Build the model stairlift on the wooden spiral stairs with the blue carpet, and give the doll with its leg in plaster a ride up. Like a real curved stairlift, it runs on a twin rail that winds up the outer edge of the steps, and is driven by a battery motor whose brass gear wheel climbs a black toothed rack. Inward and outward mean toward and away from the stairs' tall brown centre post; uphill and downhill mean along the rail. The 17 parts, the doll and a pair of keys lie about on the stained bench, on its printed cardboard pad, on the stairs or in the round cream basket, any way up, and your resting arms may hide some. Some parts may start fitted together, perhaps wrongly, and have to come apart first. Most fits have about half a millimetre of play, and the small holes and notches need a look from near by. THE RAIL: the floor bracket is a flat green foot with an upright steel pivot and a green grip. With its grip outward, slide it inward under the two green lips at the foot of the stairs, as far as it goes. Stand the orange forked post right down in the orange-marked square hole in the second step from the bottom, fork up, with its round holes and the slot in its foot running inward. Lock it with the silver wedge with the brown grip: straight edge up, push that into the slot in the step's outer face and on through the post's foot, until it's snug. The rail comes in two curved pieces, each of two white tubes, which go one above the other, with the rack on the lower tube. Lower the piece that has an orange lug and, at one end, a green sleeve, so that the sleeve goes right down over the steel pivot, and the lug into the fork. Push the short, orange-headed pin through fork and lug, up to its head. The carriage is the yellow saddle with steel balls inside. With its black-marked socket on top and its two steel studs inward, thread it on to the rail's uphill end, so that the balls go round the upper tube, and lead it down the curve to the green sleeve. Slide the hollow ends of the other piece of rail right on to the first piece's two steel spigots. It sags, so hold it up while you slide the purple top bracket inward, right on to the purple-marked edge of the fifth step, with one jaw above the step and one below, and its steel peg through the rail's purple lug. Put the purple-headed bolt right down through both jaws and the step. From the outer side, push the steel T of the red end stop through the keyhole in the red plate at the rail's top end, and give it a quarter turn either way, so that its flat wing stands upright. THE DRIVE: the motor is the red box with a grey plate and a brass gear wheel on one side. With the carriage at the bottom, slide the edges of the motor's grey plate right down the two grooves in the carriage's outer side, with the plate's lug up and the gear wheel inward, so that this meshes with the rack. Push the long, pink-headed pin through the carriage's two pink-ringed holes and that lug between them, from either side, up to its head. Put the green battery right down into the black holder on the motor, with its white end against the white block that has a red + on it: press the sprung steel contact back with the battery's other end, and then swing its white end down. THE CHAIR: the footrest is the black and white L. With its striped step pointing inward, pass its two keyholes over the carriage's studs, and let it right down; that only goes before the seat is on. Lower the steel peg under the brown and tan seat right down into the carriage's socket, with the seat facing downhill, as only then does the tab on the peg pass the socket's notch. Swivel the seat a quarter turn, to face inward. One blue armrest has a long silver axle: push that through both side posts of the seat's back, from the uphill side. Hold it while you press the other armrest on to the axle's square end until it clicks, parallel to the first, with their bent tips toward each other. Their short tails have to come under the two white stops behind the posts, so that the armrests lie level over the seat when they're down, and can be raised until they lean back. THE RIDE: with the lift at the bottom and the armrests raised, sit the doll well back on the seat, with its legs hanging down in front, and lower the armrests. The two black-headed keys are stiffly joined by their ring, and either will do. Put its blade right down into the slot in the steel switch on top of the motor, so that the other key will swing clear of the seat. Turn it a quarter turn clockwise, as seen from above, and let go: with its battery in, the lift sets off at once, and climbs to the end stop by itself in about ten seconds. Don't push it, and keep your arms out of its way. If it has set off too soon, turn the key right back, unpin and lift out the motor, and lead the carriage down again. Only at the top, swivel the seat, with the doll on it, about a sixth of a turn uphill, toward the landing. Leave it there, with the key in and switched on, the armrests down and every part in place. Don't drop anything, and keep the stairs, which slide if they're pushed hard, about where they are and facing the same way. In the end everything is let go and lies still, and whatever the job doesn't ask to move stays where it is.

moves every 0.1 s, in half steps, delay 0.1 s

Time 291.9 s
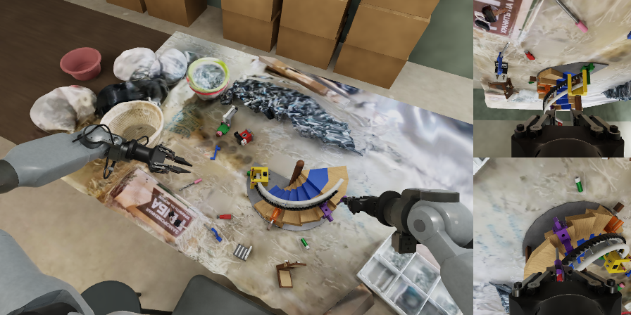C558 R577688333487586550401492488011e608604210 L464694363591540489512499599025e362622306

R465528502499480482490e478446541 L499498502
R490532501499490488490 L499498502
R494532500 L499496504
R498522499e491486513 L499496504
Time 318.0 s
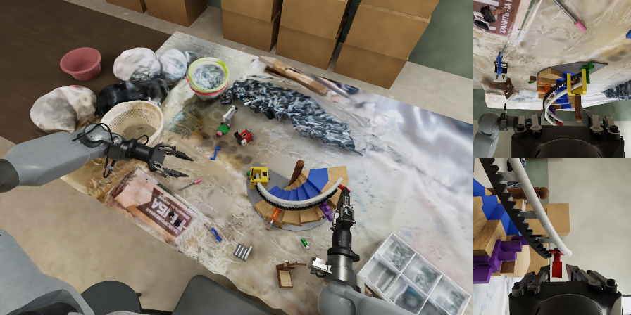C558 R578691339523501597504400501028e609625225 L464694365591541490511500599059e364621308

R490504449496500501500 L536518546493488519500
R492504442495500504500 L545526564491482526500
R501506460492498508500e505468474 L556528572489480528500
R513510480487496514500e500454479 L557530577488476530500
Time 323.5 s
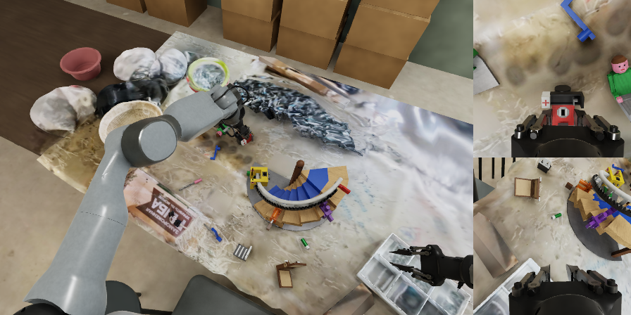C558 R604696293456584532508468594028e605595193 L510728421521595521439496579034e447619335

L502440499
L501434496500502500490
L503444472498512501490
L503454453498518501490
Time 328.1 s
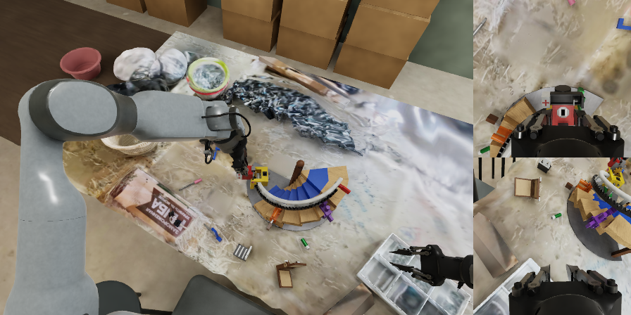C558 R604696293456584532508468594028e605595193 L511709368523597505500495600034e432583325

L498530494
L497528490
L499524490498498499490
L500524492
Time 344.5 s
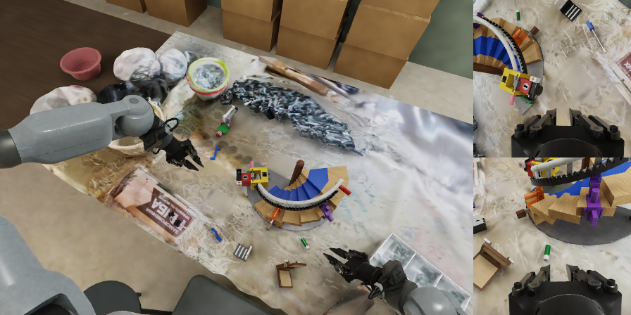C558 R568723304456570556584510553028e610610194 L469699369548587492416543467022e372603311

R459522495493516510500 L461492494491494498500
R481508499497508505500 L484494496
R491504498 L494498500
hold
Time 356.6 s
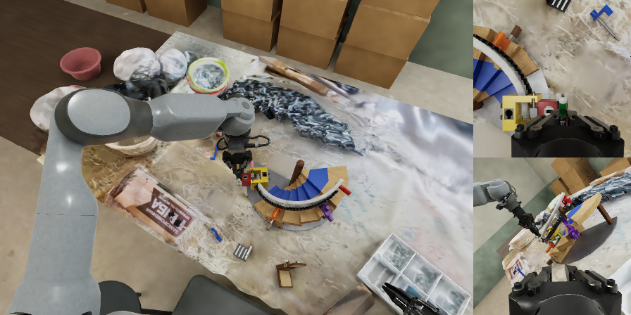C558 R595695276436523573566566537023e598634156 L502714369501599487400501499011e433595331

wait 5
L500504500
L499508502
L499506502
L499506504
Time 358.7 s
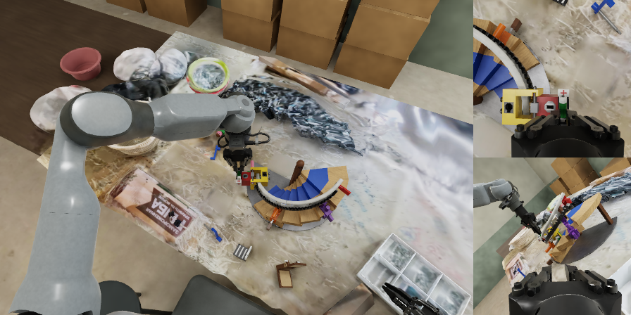C558 R595695276436523573566566537023e598634156 L503715372501599487400501499011e433600333

hold
hold
L500500500499500502490
L499498498497502503490
L499498496496506501490
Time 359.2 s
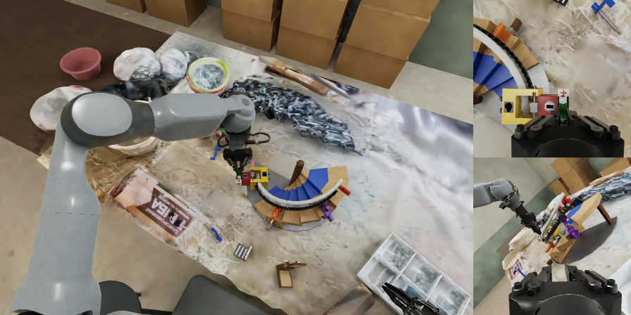C558 R595695276436523573566566537023e598634156 L502715372501599486400500499011e433600333

L500498494496506501490
L502498493
L503500495e495510504
L503500495e493510504
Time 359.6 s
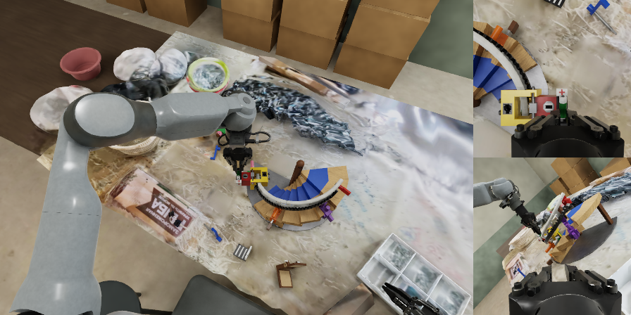C558 R595695276436523573566566537023e598634156 L502715372499599485400499502011e434601333

L503500495
L503498495
L501500496
L501500496
L501500496
L501500496
L501500496
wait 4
L501500502
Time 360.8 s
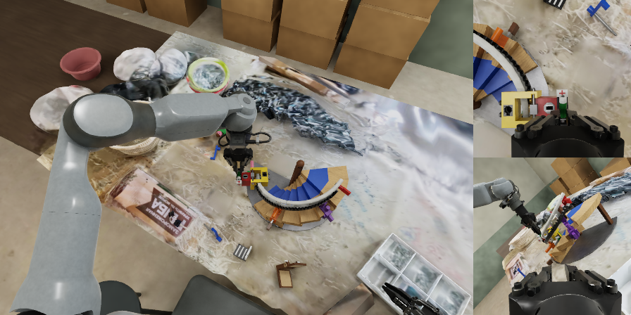C558 R595695276436523573566566537023e598634156 L502715372499599484400499502011e433602333

L501500504498498499490
L500500508
L498502509
L500502506
L500502506499498498490e489520505
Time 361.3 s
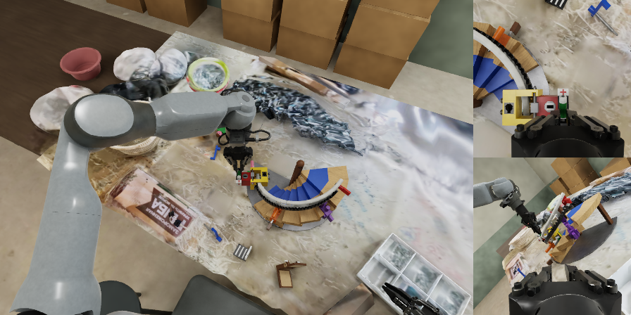C558 R595695276436523573566566537023e598634156 L503715372500599483400500501011e433603333

L500502506e489518505
L500504506
L498502507
L497502505
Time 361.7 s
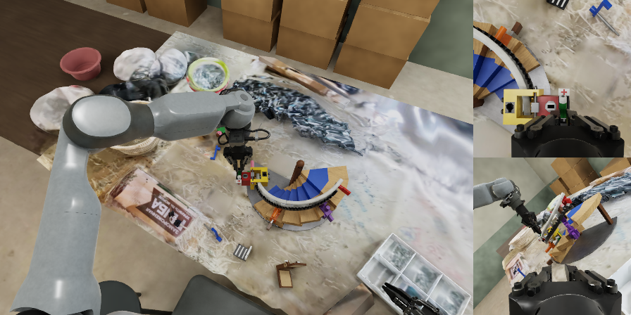C558 R595695276436523573566566537023e598634156 L503715373501598482400501501011e431605334

L497502505
L497502505
L497502505
L497502505
L497502505
L497502505
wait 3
L500502500504500501490
L500502500511500501490
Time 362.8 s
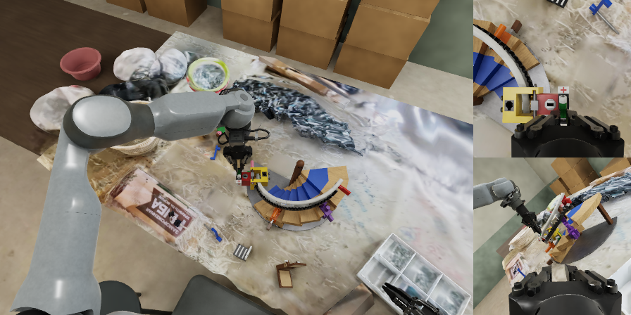C558 R595695276436523573566566537023e598634156 L503715374501599483400501500011e431604334

L499500498513502501490
L499498498513502501490
L499498498513500501490
L499500498515500500490
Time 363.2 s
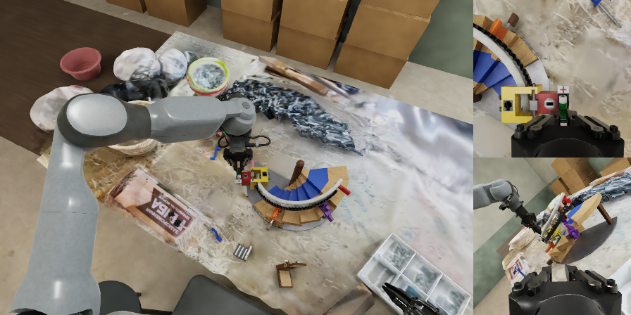C558 R595695276436523573566566537023e598634156 L503715374500600493400500500011e430602333

L499500498515500500490
L499500498513500501490e485494498
L499500498512502499490e487496499
L499500498512502499490
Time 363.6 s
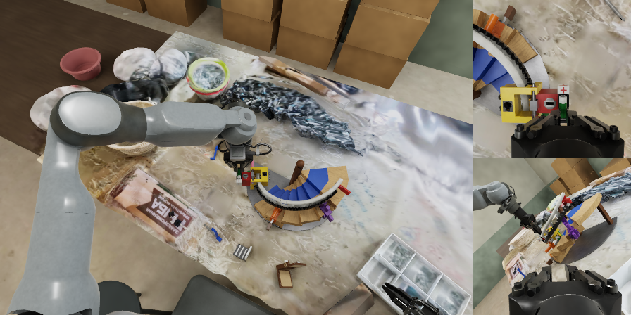C558 R595695276436523573566566537023e598634156 L503715374500600502400500501011e428600333

L499500498513500501490
L499500498513500501490
L499500498513500501490
L499502496510500499490
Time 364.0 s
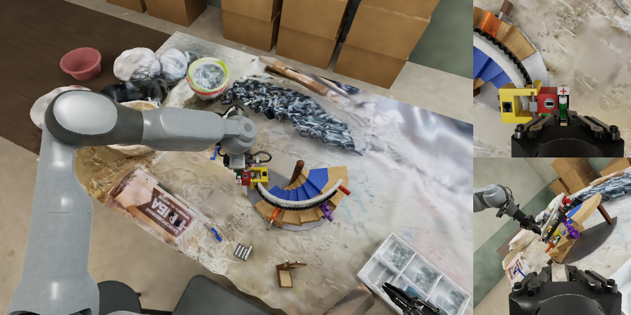C558 R595695276436523573566566537023e598634156 L503715374500599511400500500011e427599332

L499502496510500499490
L499502496510500499490
L498502494511502501490
L498502494511502501490
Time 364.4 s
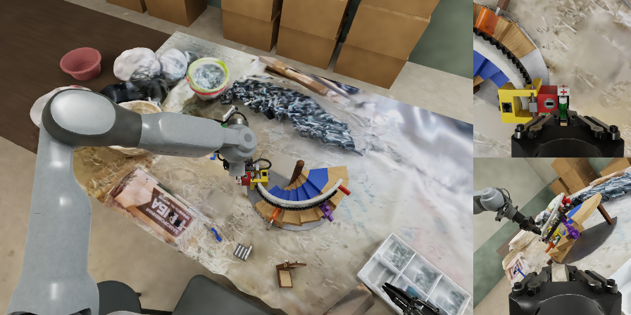C558 R595695276436523573566566537023e598634156 L503715374501598519400501500011e427598332

L498502494
L498502494
L499500496
L499500496
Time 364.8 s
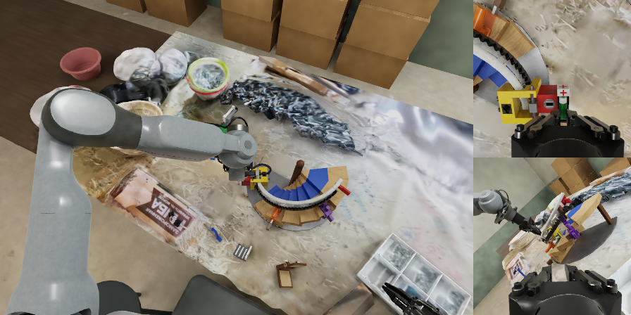C558 R595695276436523573566566537023e598634156 L502715373500597523400500501011e427597332

hold
hold
L501500498498500501514
L501500498498500501514
L500500500500500500511
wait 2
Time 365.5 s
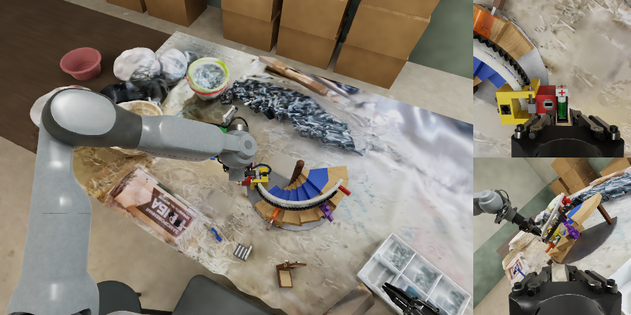C558 R595695276436523573566566537023e598634156 L502716373500597523400500501023e427597332

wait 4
L501486496
L502474493
L501456489
L500448485
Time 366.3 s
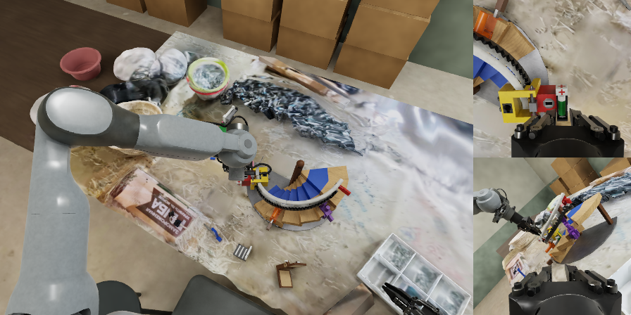C558 R595695276436523573566566537023e598634156 L502711372500597523400500501023e426595331

L501456489
L502470491
L498486494
L499494498
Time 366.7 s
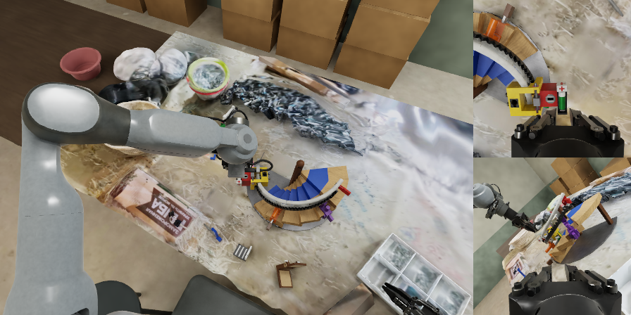C558 R595695276436523573566566537023e598634156 L502705370500597523400500501023e424591329

hold
hold
L499502490499510502533
L498504480499520502533
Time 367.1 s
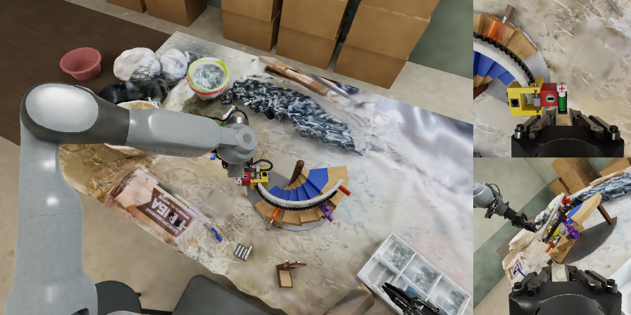C558 R595695276436523573566566537023e598634156 L502705370500597522400500503032e424591329

L497512461500540506523
L495520445499556511507
L495526431497566511500
L494526429497568511500
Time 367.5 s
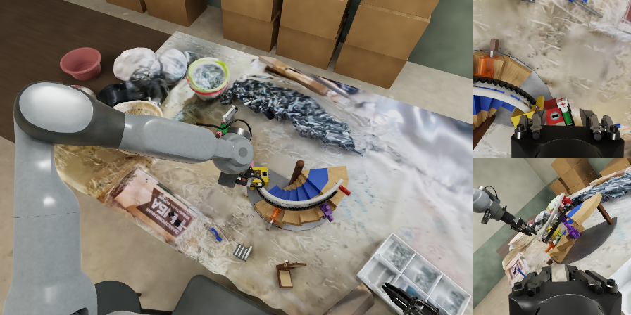C558 R595695276436523573566566537023e598634156 L503708360503598521408494540056e422590328

L493528425496568514500
L495530424494568516500
L496530426494568516500
L496532426494568516500
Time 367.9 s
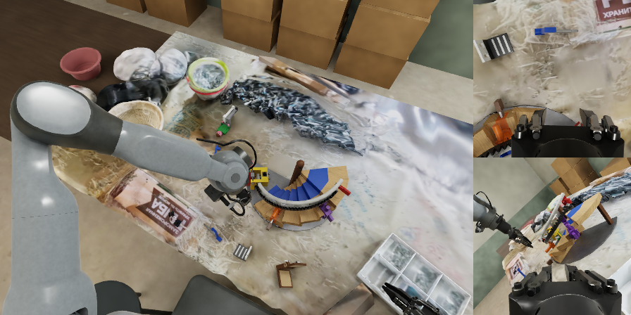C558 R595695276436523573566566537023e598634156 L504714345503598517440488579056e423590328

L495532424494566516500
L499530423492566517500e547488497
L499528423493566519500e564480492
L494526433495566520500
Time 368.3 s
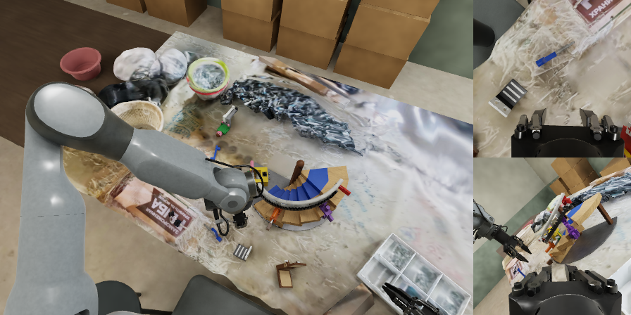C558 R595695276436523573566566537023e598634156 L504720329498599513486487598056e431589328

L494526433494566523500
L493526431494564524500e607466466
L497520447498556521500e605468460
L498518457499546519500
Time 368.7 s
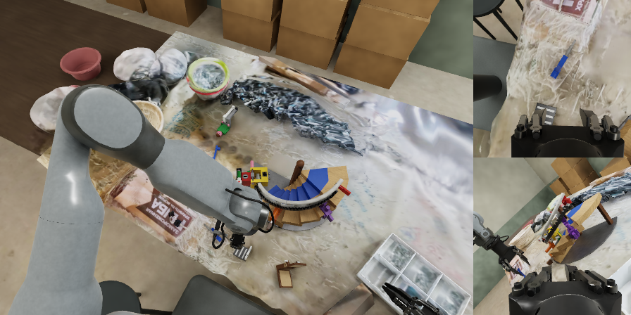C558 R595695276436523573566566537023e598634156 L503725313489599511533493594056e447584323

L499512473500530515500
L501508481498520509500e551488473
L502504493499510504500e531486479
L499500504
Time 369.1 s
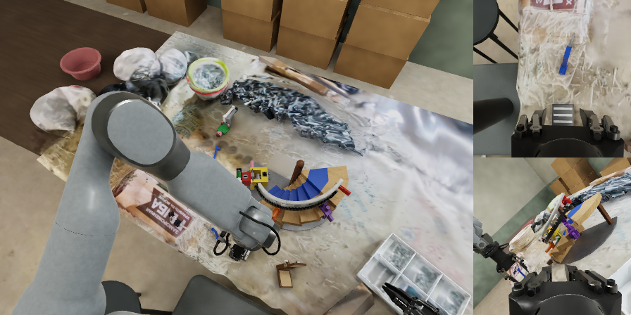C558 R595695276436523573566566537023e598634156 L503727308483598512549497587056e458582319

L500498506
L501498504
hold
hold
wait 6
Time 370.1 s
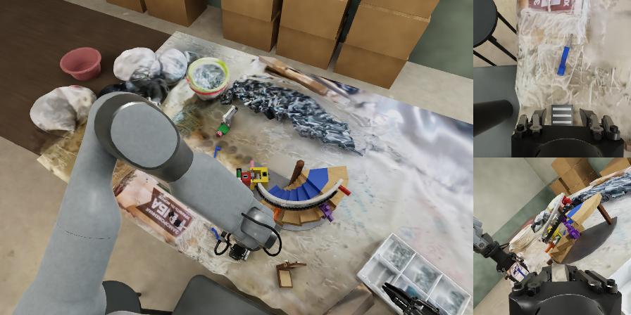C558 R595695276436523573566566537023e598634156 L503727309483598513548497587056e460582318

L498516501
L498532501
L497540497
L499538496
L499530496
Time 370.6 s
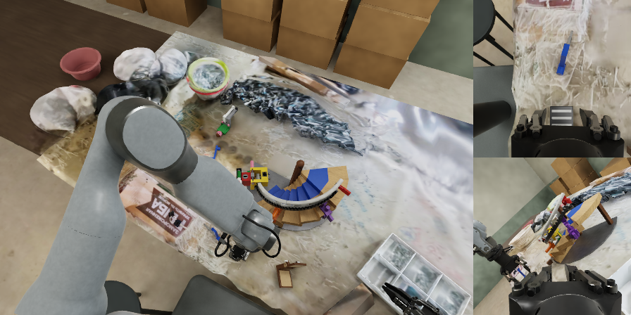C558 R595695276436523573566566537023e598634156 L503733309483598514549496587056e462586319

L499524496
L501512498
L499506498
hold
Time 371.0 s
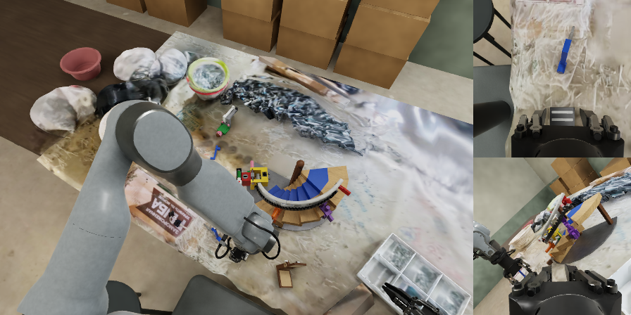C558 R595695276436523573566566537023e598634156 L502736309483598513548496587056e463588320

hold
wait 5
L500500500500500500460
L500500500500500500460
L500500500500500500460
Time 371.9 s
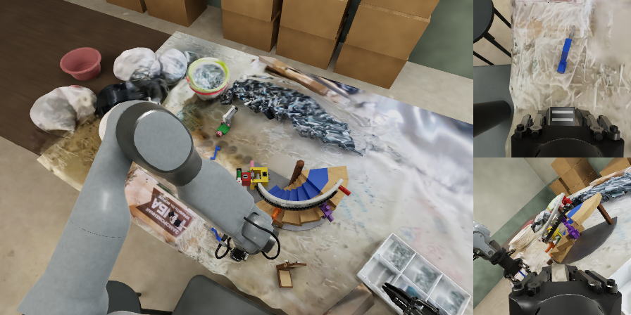C558 R595695276436523573566566537023e598634156 L502736309483598513548497587039e463589320

L499500498500500500462
L499500498500500500462
L499500498500500500462
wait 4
L498482501
L494466502
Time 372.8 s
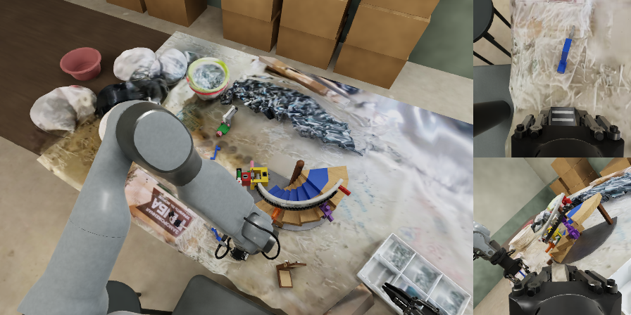C558 R595695276436523573566566537023e598634156 L502736308483598513548497588039e462587320

L496450507
L494444508499498498490
L499452513499488496490
L505464519500478492490e471470492
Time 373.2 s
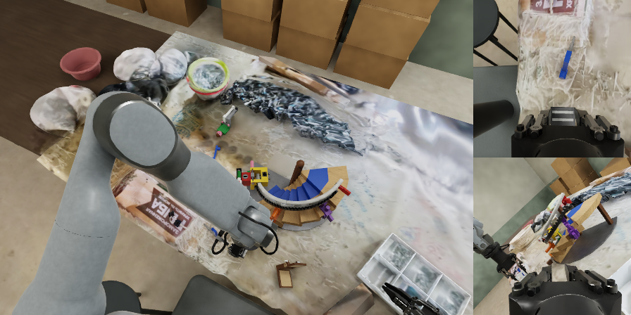C558 R595695276436523573566566537023e598634156 L501727309483598512546497589039e457581319

L516470527498460486490e462478498
L519468538495446483490
L524466547495438481490
L529464550496434480490e452480499
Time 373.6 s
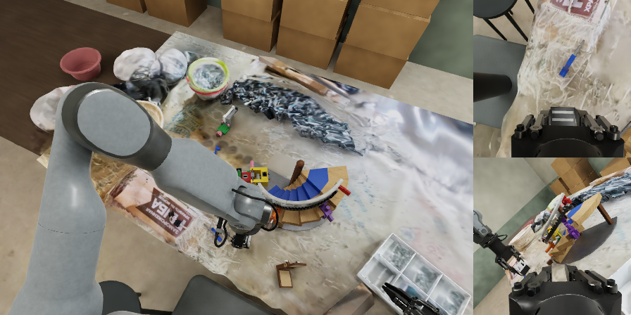C558 R595695276436523573566566537023e598634156 L504720316492600503510498600039e447577319

L529462550496432480490e460476492
L528460554496432480490
L526462555496430480490
L525462553495430483490
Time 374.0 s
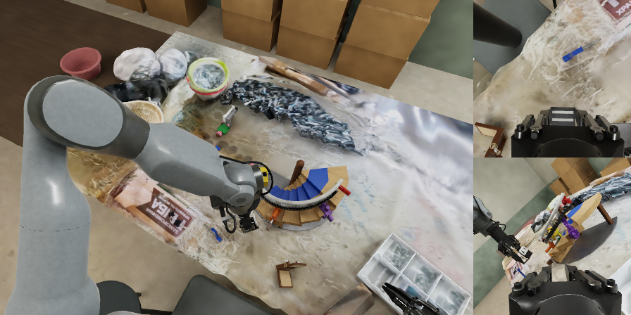C558 R595695276436523573566566537023e598634156 L510713326506600497460505592039e439574318

L525462551496430485490
L527462553496432485490
L529464550494432485490e465506508
L530466554494430487490e463514515
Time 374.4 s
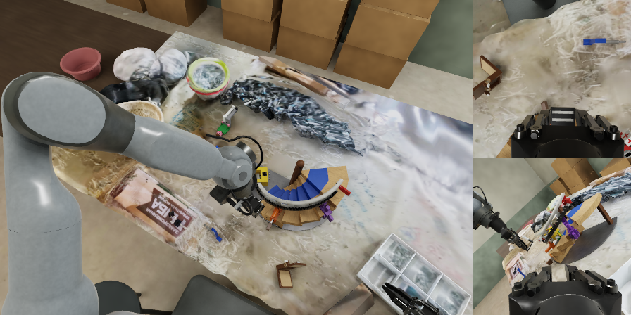C558 R595695276436523573566566537023e598634156 L514706336517599499421515560039e434572318

L536470548492430486490
L538472547490430488490
L537476550489428491490
L539480551488430493490e505526519
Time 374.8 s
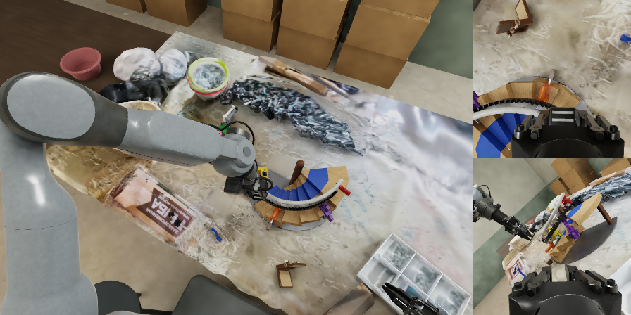C558 R595695276436523573566566537023e598634156 L519701345524597502404524517039e431575320

L541488549486430496490e510538526
L545492550484428494490
L549496547484430496490
L547502547484430496490
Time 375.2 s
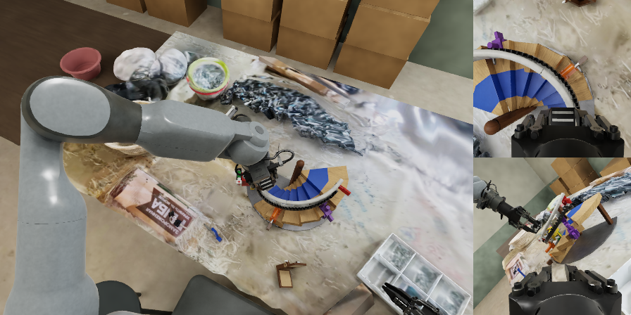C558 R595695276436523573566566537023e598634156 L525700354525597504410525464039e435581324

L548508545482430497490e533558528
L546512545481428497490e535564528
L551512542481428497490
L550510544481430499490
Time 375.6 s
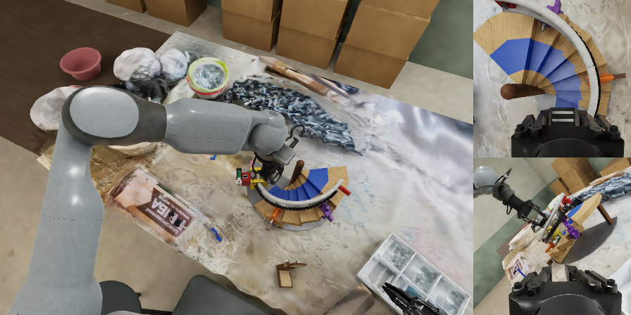C558 R595695276436523573566566537023e598634156 L533703362524597503447515417039e444592328

L544516539481434499490
L538524539483438499490
L528542534485448500490
L514558535490456501490e575510477
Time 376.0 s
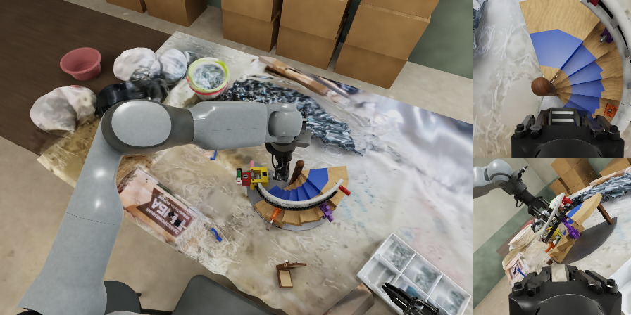C558 R595695276436523573566566537023e598634156 L540709365524597498487501401039e454601329

L497564532496470501490
L488562524501484502490
L490550509498494501490
L493538504
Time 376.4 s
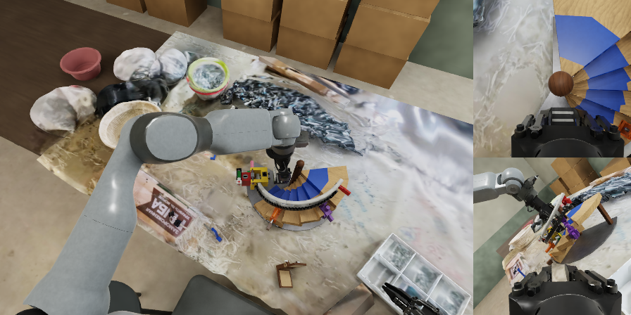C558 R595695276436523573566566537023e598634156 L540720368523597499501498400039e461604328

L496516509
L498504509e507498496
L500498508e507494496
L502496506
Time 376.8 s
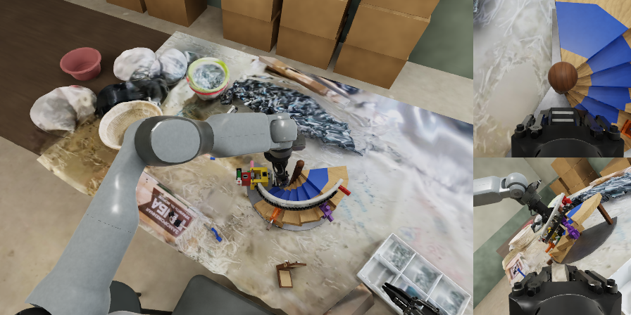C558 R595695276436523573566566537023e598634156 L539724368523597498502498400039e462607328

L502494506
L502494506
L501496504
L501496504
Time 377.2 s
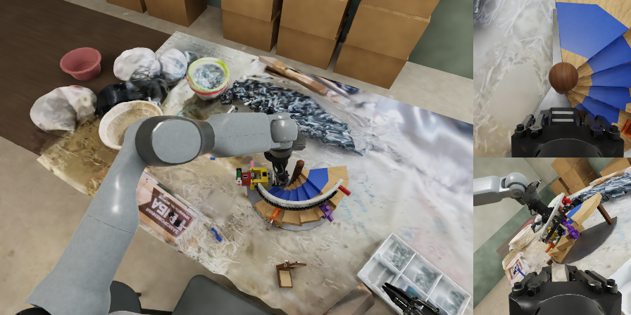C558 R595695276436523573566566537023e598634156 L539724369523597498502498400039e462607328

L501496504
L501498504
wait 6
L496498501
L494498502
L490498503
L490500503500502500490
L494500502
hold
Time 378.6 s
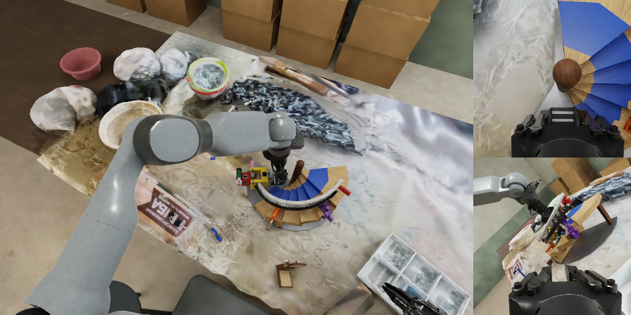C558 R595695276436523573566566537023e598634156 L538723370524597499501498400039e461606328

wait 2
L494500500
L489500499
L487500499
L489500499
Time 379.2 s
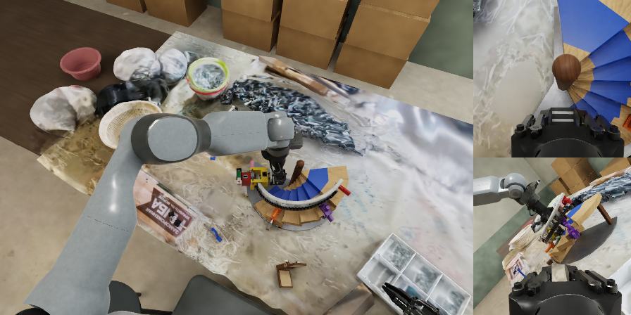C558 R595695276436523573566566537023e598634156 L537723369524597499501498400039e461606328

L492500500
L492500500
L494500500
Le507494496
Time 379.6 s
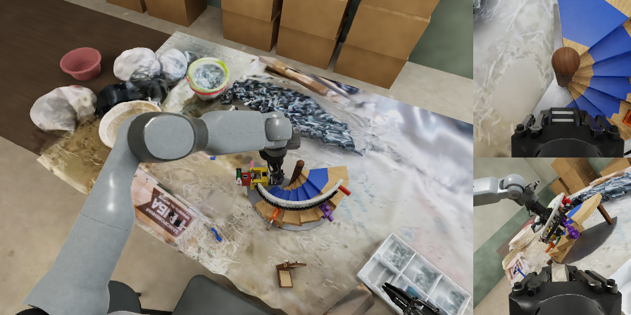C558 R595695276436523573566566537023e598634156 L535723369524597499501498400039e460605328

Le509494495
hold
hold
hold
